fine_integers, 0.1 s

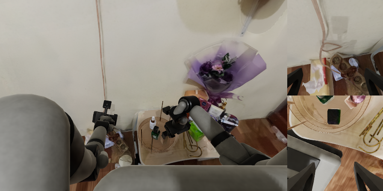R 425 -93 227, 3 4 -100, 45 -89 -2, 56. L 587 298 149, 74 16 -66, 0 -97 -25, 89. Base. Camera 64 59 876, 70 1 -72, 0 -100 0
42464,-9275,22669,-30233,-7118,-648,5636,58741,29787,14854,-26655,1529,-11731,8936,0,0,0

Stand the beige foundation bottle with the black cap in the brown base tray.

done
